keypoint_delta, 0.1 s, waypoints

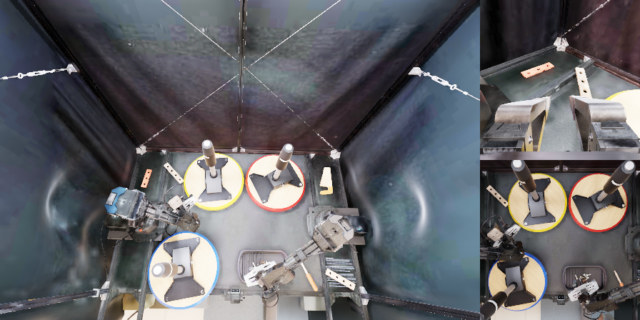R 102 1191 6, -11 98 18, 92 3 40, 19. L -306 1107 327, -59 37 72, 75 -9 66, 19. Camera 1240, 2 90 43, 100 -2 0

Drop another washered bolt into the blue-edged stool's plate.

R501514500503500502494500499 L500500499497500498504499504
